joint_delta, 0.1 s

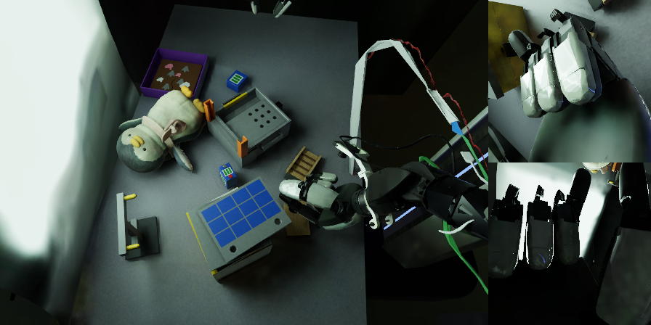R joints -72 -31 57 10 62 -35, 418 -301 168, 8 77 -63, -96 -11 -26, 34, tips 41 102 69, 45 43 74, 24 75 5, 38 73 -10, 51 70 -25. L joints 48 -51 32 -126 -39 -8, 383 152 109, 99 13 -9, -8 -4 -100, 40, tips 34 -102 76, 36 -36 79, 22 -73 12, 37 -72 -1, 51 -71 -14. Camera 461 380 678, 1 -46 -89, -100 -2 0

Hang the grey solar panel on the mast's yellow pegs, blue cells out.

R500500500500500500506t500500500i500500500 L500499500503500496498t500500500i500500500
